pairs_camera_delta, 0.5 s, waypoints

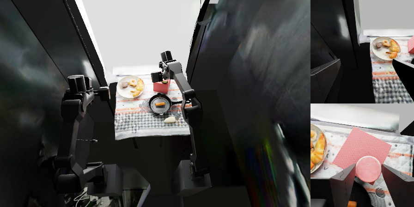R 62 -163 1089, -10 5 99, 98 -17 11, 39. L -305 -62 846, -5 -32 94, 100 -5 4, 86. Camera 984, 0 -53 -85

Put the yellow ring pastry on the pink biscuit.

R: position x=-2 y=+3 z=+5 rotation rx=-0.4 ry=+0.0 rz=-0.2 grip=+21 | L: position x=+0 y=+0 z=+0 rotation rx=+0.1 ry=+0.1 rz=+0.0
